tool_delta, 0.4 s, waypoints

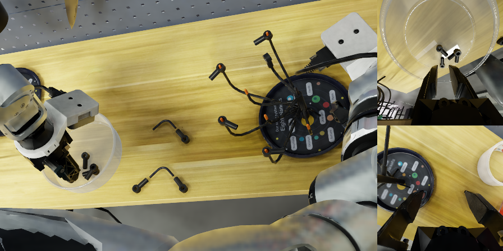R 4 681 351, -17 87 46, 89 -7 45, 82. L -423 672 292, -11 98 -14, 75 -1 -66, 22. Camera 697, -30 85 43, 94 33 0

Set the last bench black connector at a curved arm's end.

R497500500499498501501 L499499510500499500501
